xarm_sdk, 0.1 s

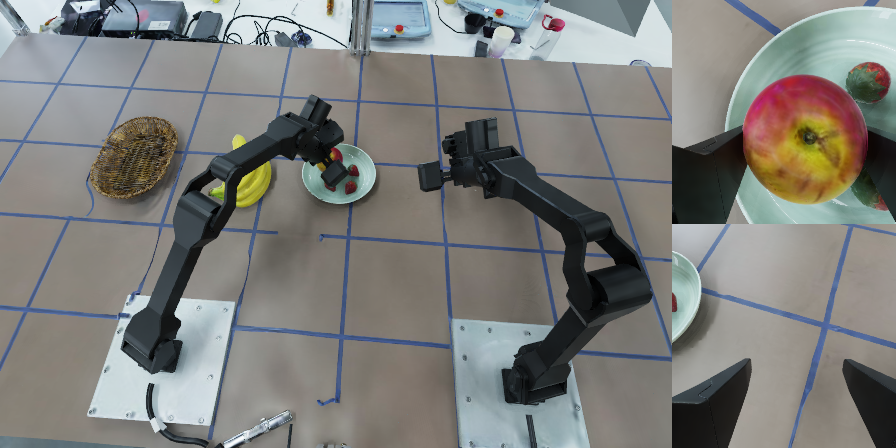R 459 -221 127, 61 20 -77, 31 -95 0, 64. L 527 69 44, 40 -33 -86, -76 -64 -10, 63. Camera -101 3 853, 47 3 -88, 8 -100 1
right.set_servo_cartesian([459.3, -220.8, 126.8, 179.7, -39.8, 18.3])
right.set_gripper_position(632)
left.set_servo_cartesian([526.6, 69.1, 43.6, -173.1, -30.4, -53.4])
left.set_gripper_position(624)

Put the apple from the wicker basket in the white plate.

right.set_servo_cartesian([459.3, -220.8, 126.9, 179.7, -39.8, 18.3])
right.set_gripper_position(637)
left.set_servo_cartesian([526.5, 68.8, 43.4, -172.9, -30.6, -53.5])
left.set_gripper_position(850)
